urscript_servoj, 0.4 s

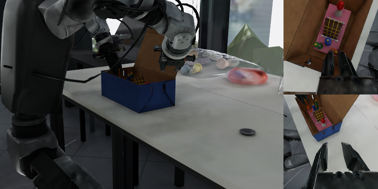R joints -41 -107 49 -13 71 4 48, 256 -190 136, 35 66 -66, 88 -47 0, 29. L joints -64 66 -49 -27 -68 63 -18, 253 62 78, 16 -50 -85, -94 -34 2, 9. Camera -313 -909 326, 54 80 -27, 83 -56 0
servoj([-0.7097, -1.8676, 0.8521, -0.2338, 1.2422, 0.0771, 0.8331]) # right
rq_move(170) # right
servoj([-1.1247, 1.1532, -0.8506, -0.4651, -1.1841, 1.1038, -0.3118]) # left
rq_move(229) # left

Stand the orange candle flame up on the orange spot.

rq_move(173) # right
servoj([-1.1333, 1.1468, -0.8437, -0.4683, -1.1777, 1.0960, -0.3054]) # left
rq_move(255) # left
